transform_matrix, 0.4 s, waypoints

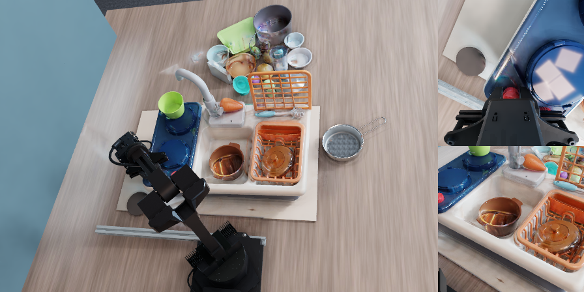R 189 188 134, 3 4 -100, 51 -86 -2, 23. Camera -206 -242 976, 47 27 -84, 12 -96 -25
matrix: 0.857 0.514 0.025 0.189 0.513 -0.857 0.043 0.188 0.044 -0.024 -0.999 0.134; gripper: 0.023

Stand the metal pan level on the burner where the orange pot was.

matrix: 0.844 0.536 0.014 0.186 0.535 -0.844 0.026 0.187 0.025 -0.015 -1.000 0.134; gripper: 0.037
